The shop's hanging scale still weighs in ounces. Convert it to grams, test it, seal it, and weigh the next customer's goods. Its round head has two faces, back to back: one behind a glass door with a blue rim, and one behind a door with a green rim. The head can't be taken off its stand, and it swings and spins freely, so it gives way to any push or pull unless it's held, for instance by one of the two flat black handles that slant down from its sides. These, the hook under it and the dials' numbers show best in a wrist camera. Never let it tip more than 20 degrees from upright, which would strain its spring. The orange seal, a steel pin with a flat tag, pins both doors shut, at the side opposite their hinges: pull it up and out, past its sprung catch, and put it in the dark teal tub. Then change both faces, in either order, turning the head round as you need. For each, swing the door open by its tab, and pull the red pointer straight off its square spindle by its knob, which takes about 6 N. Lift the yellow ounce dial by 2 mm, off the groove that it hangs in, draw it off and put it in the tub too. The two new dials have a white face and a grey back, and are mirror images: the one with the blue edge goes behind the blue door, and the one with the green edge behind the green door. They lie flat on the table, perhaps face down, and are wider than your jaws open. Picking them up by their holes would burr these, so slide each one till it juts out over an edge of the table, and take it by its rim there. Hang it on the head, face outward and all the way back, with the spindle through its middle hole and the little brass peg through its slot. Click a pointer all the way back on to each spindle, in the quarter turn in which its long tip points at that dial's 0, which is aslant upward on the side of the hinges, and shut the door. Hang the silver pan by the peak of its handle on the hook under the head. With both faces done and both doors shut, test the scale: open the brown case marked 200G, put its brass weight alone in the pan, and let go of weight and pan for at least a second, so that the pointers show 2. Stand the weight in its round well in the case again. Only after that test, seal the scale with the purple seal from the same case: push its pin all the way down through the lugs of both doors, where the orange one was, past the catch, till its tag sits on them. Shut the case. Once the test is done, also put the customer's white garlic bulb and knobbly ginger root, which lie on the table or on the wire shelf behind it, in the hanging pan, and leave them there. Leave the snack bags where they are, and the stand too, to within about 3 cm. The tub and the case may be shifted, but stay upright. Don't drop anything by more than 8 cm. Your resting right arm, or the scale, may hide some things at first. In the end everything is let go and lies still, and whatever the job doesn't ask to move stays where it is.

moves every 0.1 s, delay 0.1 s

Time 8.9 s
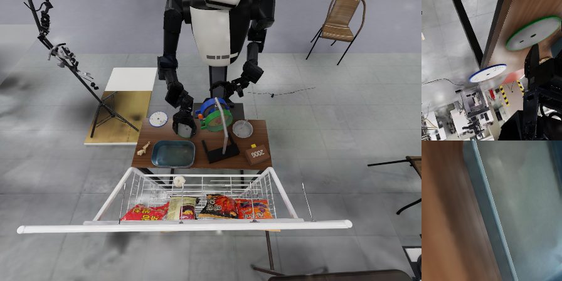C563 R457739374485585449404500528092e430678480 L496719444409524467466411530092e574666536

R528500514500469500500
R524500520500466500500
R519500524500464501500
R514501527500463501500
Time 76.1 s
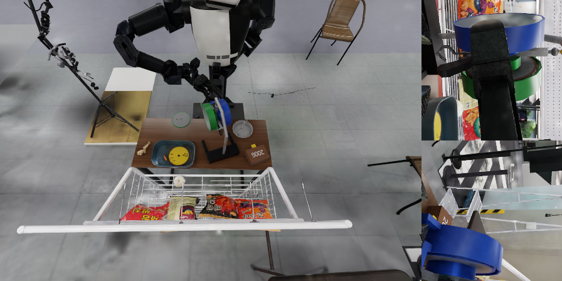C563 R514678406574517435434500425025e394623444 L505695409493506400400500507045e567669532

L501499499
L502499499
L502499499
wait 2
R493498506
R486497512
R477498511501503500500 L497500490499497500500e504511482
R471498508501505500500 L493500481499495501500e498517472
R465500499500509499506 L488499471499497500500
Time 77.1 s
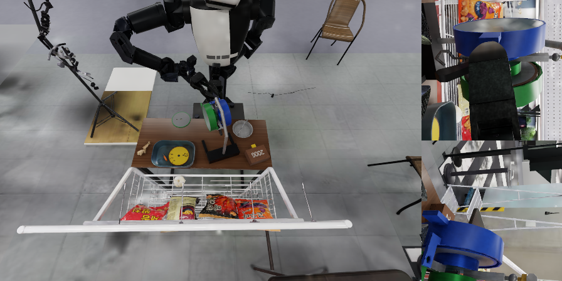C563 R506677410572517433432500427025e390622451 L505695405497505400400500503045e567671528

R461502490500514499506 L491500465500497500500
R469504491501511499506 L497501468e497514467
R479503495501507499500 L500502475e509513468
R489502497500504500500 L504500489499501499486
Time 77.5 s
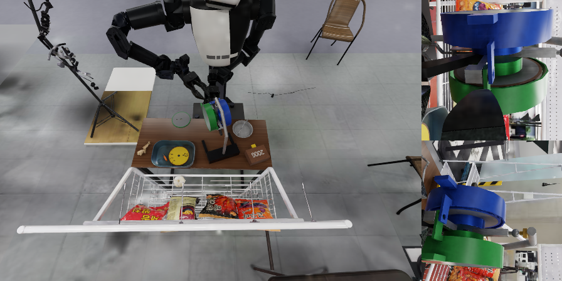C563 R494677407562516423422501437031e386621459 L503696393500506400400500500045e566676517

R496501499 L509499501499500500486
L513500504500500500478e524502493
L513500503500500500484e527503488
L505498500499501500470
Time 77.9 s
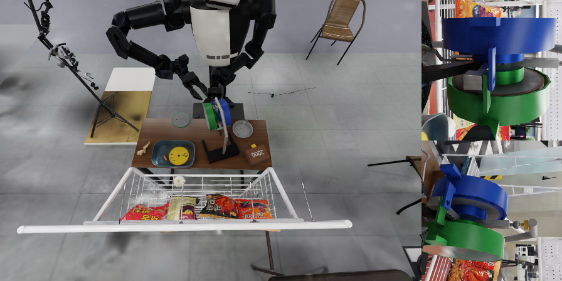C563 R493678407561516422421501438032e385621460 L508696393501505400400500499024e571678514

L499498501500501500476
L499499500500500500486
L500499500500500500489
L500499500500500500489
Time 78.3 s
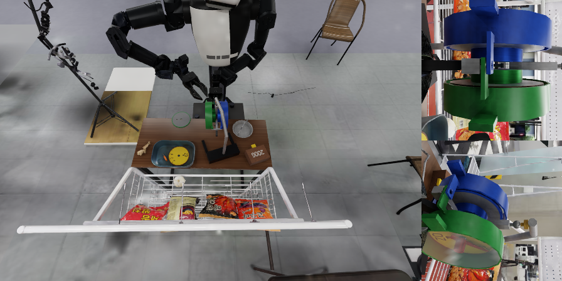C563 R493678407561516422421501439032e385621460 L508696393500505400400500500011e574678512

L500499500500500500489
hold
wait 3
R502502495
R504503489499499500500
